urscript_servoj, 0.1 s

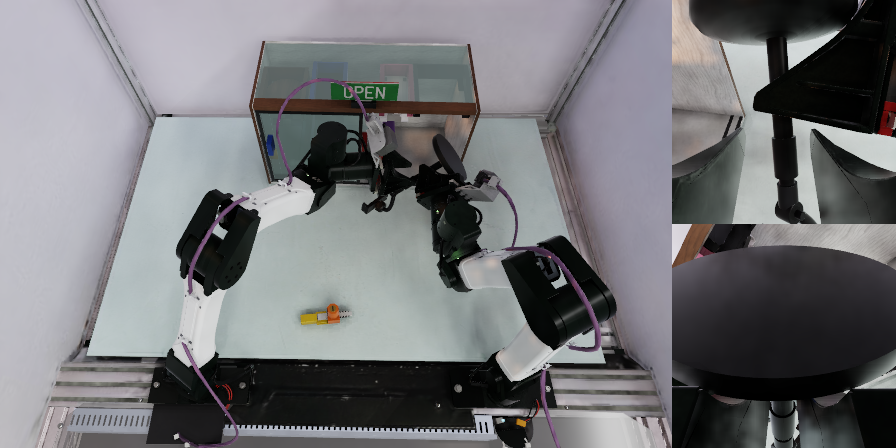R joints 25 94 30 69 27 47, 418 -166 192, 100 -3 8, 4 -65 -76, 15. L joints -35 122 86 30 47 6, 409 -125 195, 14 -99 -7, -99 -14 -4, 45. Camera -169 6 955, 51 2 -86, 2 -100 -2
servoj([0.4357, 1.6425, 0.5190, 1.2119, 0.4719, 0.8282]) # right
rq_move(211) # right
servoj([-0.6109, 2.1378, 1.5061, 0.5173, 0.8203, 0.1123]) # left
rq_move(122) # left

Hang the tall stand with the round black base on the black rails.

servoj([0.4356, 1.6403, 0.5225, 1.2749, 0.4733, 0.8408]) # right
rq_move(255) # right
servoj([-0.6115, 2.1399, 1.5044, 0.4879, 0.8200, 0.1091]) # left
rq_move(119) # left
